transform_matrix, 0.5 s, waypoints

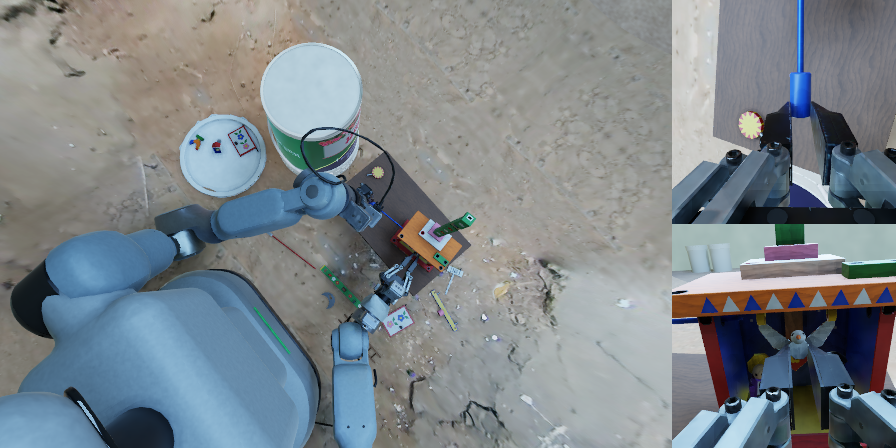R 477 -100 243, 98 18 -7, 18 -98 0, 12. L 472 91 266, 42 -16 -90, -91 -16 -39, 12. Camera 274 3 1205, 9 11 -99, 77 -64 0
right matrix: 0.064 0.179 0.982 0.477 0.012 -0.984 0.179 -0.100 0.998 0.000 -0.066 0.243; gripper: 0.012
left matrix: 0.080 -0.906 0.416 0.472 -0.975 -0.158 -0.157 0.091 0.207 -0.393 -0.896 0.266; gripper: 0.012

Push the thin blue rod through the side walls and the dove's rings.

right matrix: 0.068 0.178 0.982 0.487 0.013 -0.984 0.178 -0.097 0.998 0.001 -0.070 0.241; gripper: 0.000
left matrix: 0.079 -0.907 0.414 0.473 -0.975 -0.157 -0.157 0.089 0.207 -0.391 -0.897 0.266; gripper: 0.000
